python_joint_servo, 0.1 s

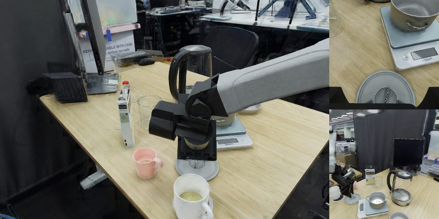R joints 31 148 123 -58 44 77, 484 190 37, 45 -55 -71, -76 -65 2, 42. Camera 207 536 443, 66 -57 -50, -67 -74 -4
arm.servo_j([0.544, 2.582, 2.155, -1.004, 0.772, 1.347])
arm.gripper.move(0.042)

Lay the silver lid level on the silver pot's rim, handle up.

arm.servo_j([0.538, 2.600, 2.154, -0.993, 0.775, 1.351])
arm.gripper.move(0.038)
